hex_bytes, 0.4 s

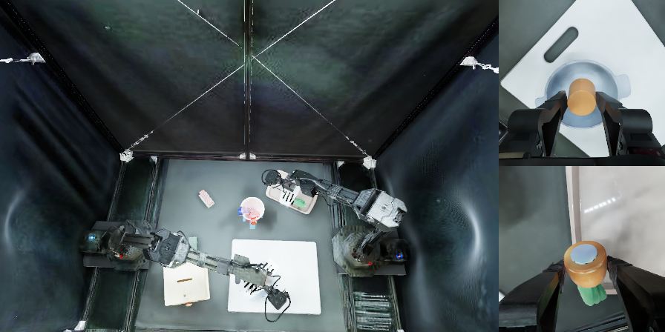R 187 1165 394, 0 100 -1, 45 1 89, 38. L 40 1136 70, -1 100 4, 71 -2 70, 34. Camera 1241, 1 91 42, 100 -1 0

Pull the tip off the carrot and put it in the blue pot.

9179E09B07DB76989DFFF8067F3A4882180C804FFF
